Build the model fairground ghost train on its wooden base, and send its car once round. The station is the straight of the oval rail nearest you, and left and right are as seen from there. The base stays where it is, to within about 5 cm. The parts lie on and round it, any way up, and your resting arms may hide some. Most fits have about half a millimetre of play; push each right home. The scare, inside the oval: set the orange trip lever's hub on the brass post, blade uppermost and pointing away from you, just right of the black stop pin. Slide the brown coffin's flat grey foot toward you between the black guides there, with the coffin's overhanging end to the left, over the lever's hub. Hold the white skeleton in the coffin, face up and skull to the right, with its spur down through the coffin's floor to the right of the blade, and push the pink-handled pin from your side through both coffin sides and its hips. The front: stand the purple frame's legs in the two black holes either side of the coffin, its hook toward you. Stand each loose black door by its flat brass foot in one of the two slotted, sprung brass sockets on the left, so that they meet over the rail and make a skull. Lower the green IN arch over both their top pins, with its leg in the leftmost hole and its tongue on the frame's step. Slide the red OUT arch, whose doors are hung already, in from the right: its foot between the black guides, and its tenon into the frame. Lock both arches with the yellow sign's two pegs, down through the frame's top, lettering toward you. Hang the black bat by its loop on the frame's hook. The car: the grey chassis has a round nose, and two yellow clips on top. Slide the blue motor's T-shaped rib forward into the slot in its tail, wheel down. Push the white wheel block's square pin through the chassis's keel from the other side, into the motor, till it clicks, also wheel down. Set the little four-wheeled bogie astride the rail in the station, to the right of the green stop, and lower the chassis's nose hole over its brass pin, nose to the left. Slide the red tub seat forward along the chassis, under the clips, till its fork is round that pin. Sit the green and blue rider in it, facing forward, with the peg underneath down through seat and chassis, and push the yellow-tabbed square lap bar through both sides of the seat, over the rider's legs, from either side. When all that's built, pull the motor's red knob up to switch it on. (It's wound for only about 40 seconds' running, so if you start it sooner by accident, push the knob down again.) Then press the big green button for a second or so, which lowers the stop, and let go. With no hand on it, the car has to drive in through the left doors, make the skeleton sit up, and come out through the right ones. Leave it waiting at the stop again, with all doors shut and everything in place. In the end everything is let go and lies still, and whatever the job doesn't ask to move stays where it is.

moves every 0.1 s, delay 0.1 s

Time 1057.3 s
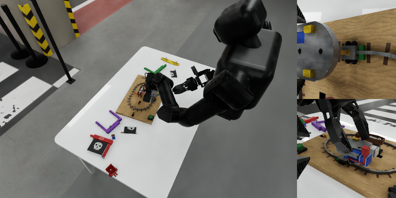C550 R544733464413548491547587513030e679670490 L516750482518586548406501534076e541682381

L499505499
L500505500
L501503500
L501502500
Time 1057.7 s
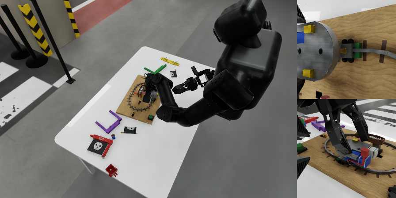C550 R544733464413548491547587513030e679670490 L515752481518586548406501534076e541682381

L502501501
hold
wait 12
L500503500
L500506500
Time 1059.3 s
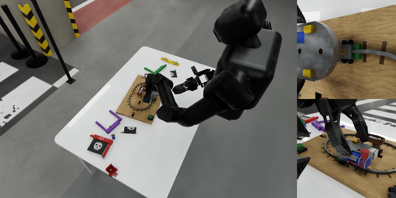C550 R544733464413548491547587513030e679670490 L516752482518586548406501534076e541682381

L500507499
L500507499
L500507499499500499490
L500507499
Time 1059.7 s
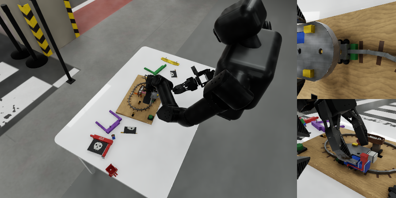C550 R544733464413548491547587513030e679670490 L516756481518586547406501534076e542682381

L499506500
L499506500
L499504500
hold
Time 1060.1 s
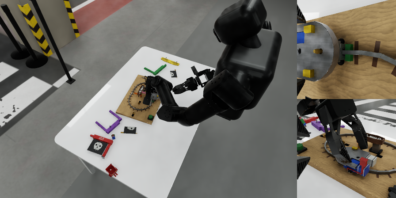C550 R544733464413548491547587513030e679670490 L516758481519586547406502534076e542682382

hold
hold
hold
L499500499500500500514
L499500500500500500507
